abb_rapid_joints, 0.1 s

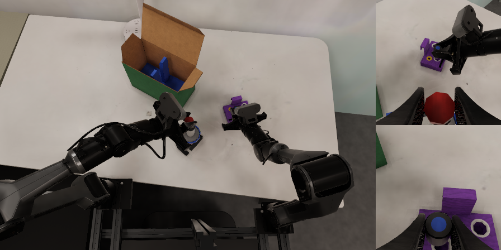R joints 16 97 -25 -3 -40 3, 352 -140 69, 79 35 -50, 40 -92 -2, 23. L joints -48 64 -45 -5 24 2, 225 26 240, 50 -65 -57, -77 -64 6, 27. Camera -23 2 878, 34 4 -94, 12 -99 0
T_ROB_R: MoveAbsJ [16.0,97.2,-25.1,-2.6,-39.6,2.5], vmax, fine, tool0;
T_ROB_R: g_MoveTo 23.3;
T_ROB_L: MoveAbsJ [-48.4,63.9,-45.1,-5.0,23.8,2.2], vmax, fine, tool0;
T_ROB_L: g_MoveTo 27.3;

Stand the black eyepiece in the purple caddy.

T_ROB_R: MoveAbsJ [15.9,97.3,-24.7,-2.1,-39.8,2.3], vmax, fine, tool0;
T_ROB_R: g_MoveTo 0.0;
T_ROB_L: MoveAbsJ [-48.9,64.4,-44.5,-5.6,22.4,2.3], vmax, fine, tool0;
T_ROB_L: g_MoveTo 0.0;
